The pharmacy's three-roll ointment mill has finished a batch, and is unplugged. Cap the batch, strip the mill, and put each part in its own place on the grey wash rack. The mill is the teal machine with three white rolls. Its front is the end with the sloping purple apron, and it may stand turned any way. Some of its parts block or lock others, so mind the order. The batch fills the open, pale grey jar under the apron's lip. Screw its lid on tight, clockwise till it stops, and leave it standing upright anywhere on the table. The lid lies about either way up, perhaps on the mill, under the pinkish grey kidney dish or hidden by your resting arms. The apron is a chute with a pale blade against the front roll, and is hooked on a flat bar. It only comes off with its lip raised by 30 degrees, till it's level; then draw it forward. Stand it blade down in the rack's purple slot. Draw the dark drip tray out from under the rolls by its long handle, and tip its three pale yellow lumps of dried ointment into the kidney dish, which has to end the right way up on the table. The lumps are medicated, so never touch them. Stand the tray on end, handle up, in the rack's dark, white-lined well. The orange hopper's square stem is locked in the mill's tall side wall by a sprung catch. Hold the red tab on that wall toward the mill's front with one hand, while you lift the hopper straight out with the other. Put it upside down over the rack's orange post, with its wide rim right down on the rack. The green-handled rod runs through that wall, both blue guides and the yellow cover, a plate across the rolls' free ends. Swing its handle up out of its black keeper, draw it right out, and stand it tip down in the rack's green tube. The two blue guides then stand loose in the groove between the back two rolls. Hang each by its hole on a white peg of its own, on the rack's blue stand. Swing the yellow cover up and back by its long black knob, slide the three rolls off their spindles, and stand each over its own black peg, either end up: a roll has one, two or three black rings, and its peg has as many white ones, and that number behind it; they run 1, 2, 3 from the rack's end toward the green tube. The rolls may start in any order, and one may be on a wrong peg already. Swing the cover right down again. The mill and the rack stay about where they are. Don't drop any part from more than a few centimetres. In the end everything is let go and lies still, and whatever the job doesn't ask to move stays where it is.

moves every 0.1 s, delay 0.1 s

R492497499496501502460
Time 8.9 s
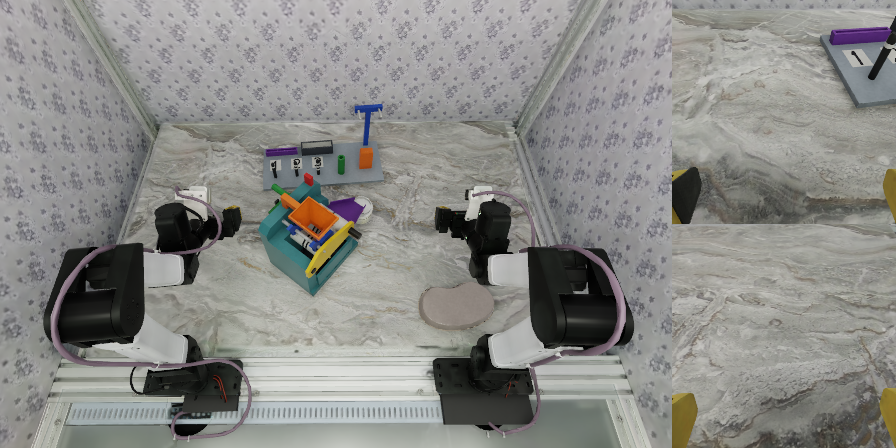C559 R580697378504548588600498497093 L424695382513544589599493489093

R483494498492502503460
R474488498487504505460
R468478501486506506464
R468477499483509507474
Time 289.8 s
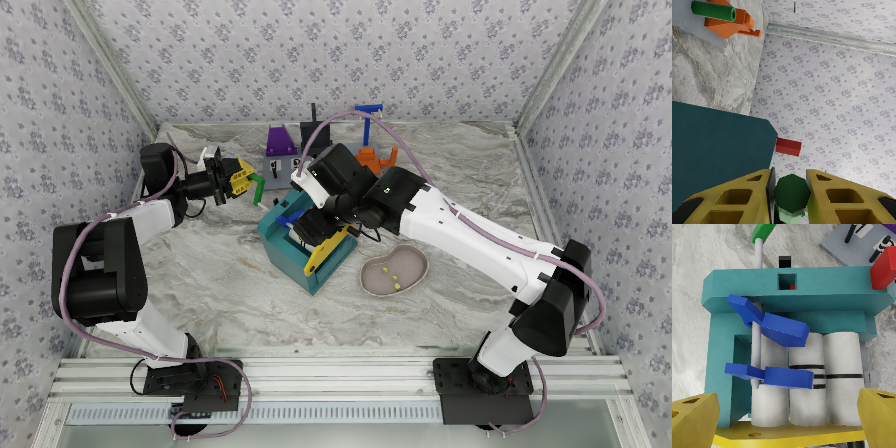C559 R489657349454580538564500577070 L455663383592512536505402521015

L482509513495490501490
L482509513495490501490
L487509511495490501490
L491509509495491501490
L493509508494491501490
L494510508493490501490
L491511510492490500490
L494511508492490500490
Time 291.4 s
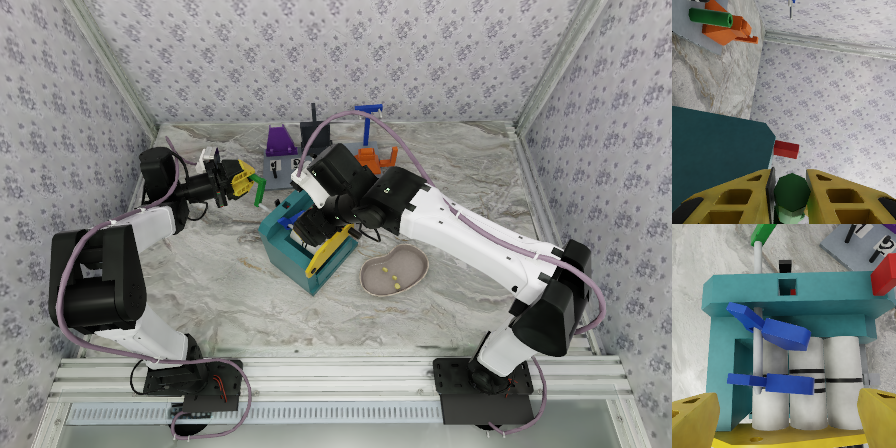C559 R489657349454580538564500577070 L455662382591512541505402519015

L500511504491495499490
L500511504491495499490
L500510504492495499490
L500510504492496499490
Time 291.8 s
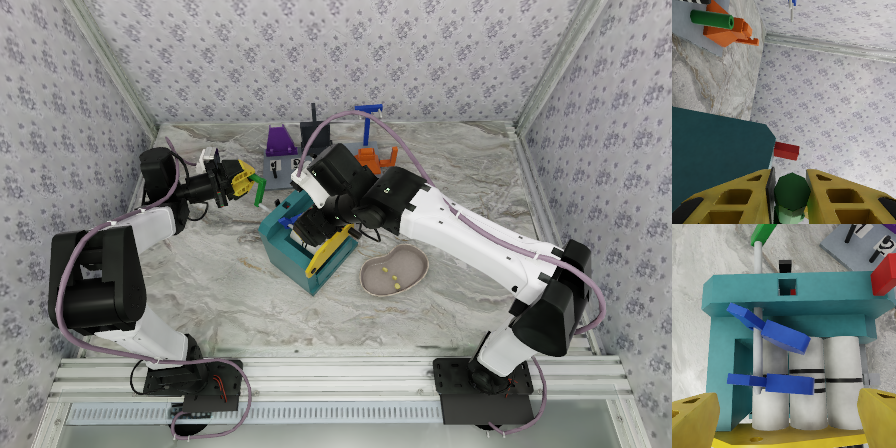C559 R489657349454580538564500577070 L455662382590513541505402519015

L500510503492496499490
L500510503492497499490
L500510504492496499490
L500510504493497499490
L500509504493497499490
L500510504493497499490
L500510503493497499490
L500510503493497499490
L498509503493497499490
L496507503494497500490
L496506502494498500490
L496504501496498500490
L500504500496499500490
L503504498496499500490
L504505498496499500490
L506505496496499500490
L508505494496500500490
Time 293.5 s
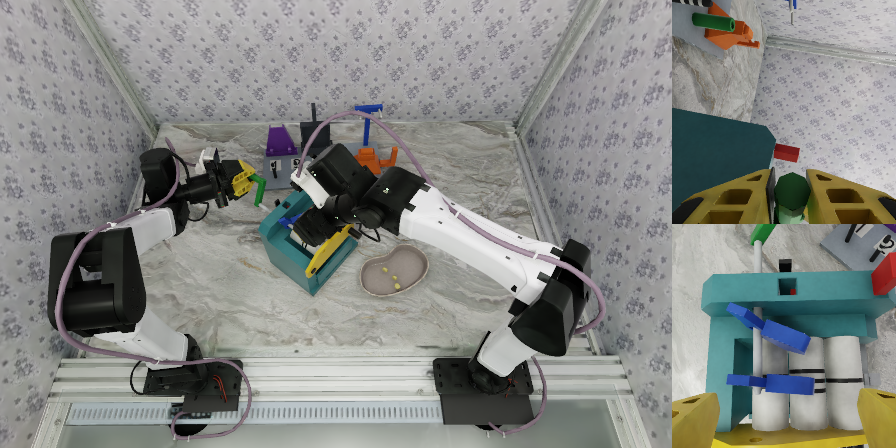C559 R489657349454580538564500577070 L455662382589513543505402520015

L510505493496501500490
L512505491496502499490
L512505491496503499490
L512505491495504498490
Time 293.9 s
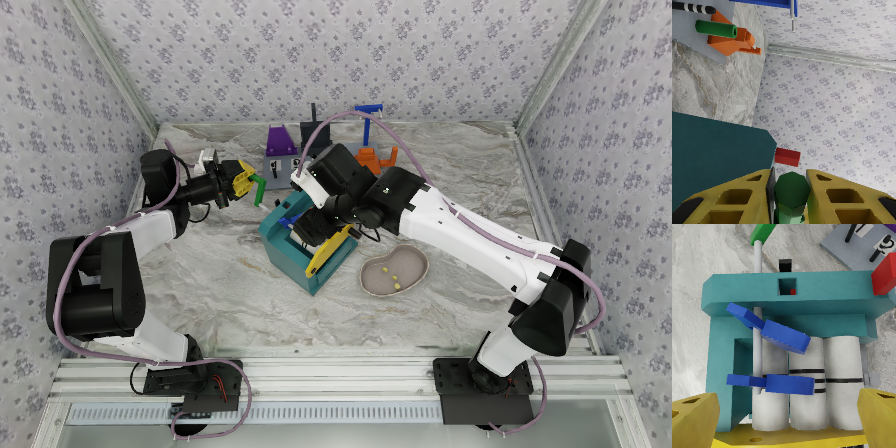C559 R489657349454580538564500577070 L455662382587515547506402520015

L512505491495505498490
L512505491495505498490
L512505491495505498490
L512505491495505498490
L512505491495505498490
L512505491495505498490
L512505491496505498490
L512505491496505498490
L512505491495506498490
